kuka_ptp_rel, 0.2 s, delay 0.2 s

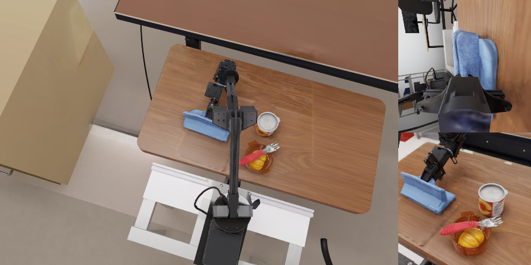R joints 14 53 -17 23 119 -72, 274 120 51, -91 13 -40, 39 -6 -92, 9. Camera -62 73 1024, 27 7 -96, 23 -97 0

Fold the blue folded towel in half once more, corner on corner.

PTP_REL {A1 -0.06, A2 -0.40, A3 -0.13, A4 -1.03, A5 -2.62, A6 0.09}
GRIP(6.9)
